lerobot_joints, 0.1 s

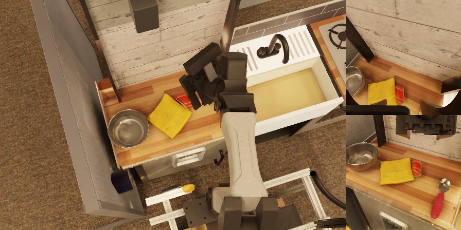R joints -18 70 52 -31 -30 -29, 306 -28 150, 69 31 -66, 39 -92 -2, 64. Camera -32 150 1088, 29 -9 -95, -30 -95 0
{"j1.pos": -17.9, "j2.pos": 69.5, "j3.pos": 51.5, "j4.pos": -31.5, "j5.pos": -30.3, "j6.pos": -28.7, "grip.pos": 86}

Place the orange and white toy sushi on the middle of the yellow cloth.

{"j1.pos": -19.9, "j2.pos": 73.1, "j3.pos": 48.3, "j4.pos": -30.6, "j5.pos": -36.5, "j6.pos": -37.2, "grip.pos": 86}
